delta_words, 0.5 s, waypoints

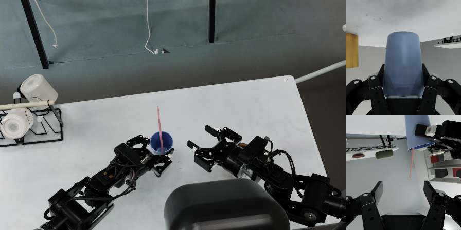R 70 1031 472, -74 18 65, -67 -22 -71, 74. L -28 1131 488, 62 42 67, -73 0 68, 65. Camera 1231, 0 89 46, 100 0 0

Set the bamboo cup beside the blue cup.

R right 121 down 23 near 47 tipaway 1 cw 5 tipright 11 open 10 L right 0 close 19
